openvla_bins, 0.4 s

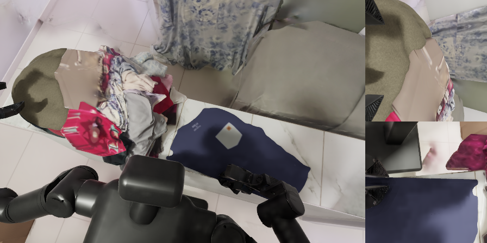R 170 244 1012, -47 12 87, 35 -88 31, 14. L -576 -100 836, 55 -39 74, 75 62 -22, 103. Camera 1060, 0 -34 -94

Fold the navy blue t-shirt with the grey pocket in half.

130 118 111 128 129 128 0 128 128 128 128 128 128 255
